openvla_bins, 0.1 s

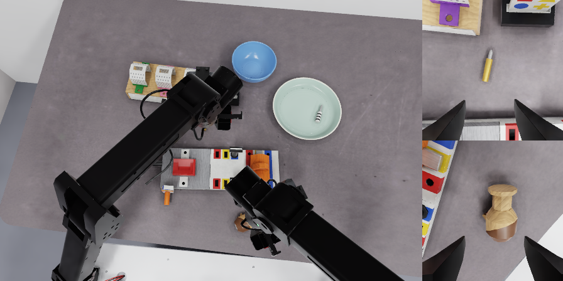R 90 184 657, -8 33 94, 39 88 -27, 58. L -14 -50 710, 1 5 100, 100 2 -1, 46. Camera 763, 0 -31 -95

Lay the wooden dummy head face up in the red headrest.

127 131 129 127 131 127 158 128 128 128 128 128 128 128
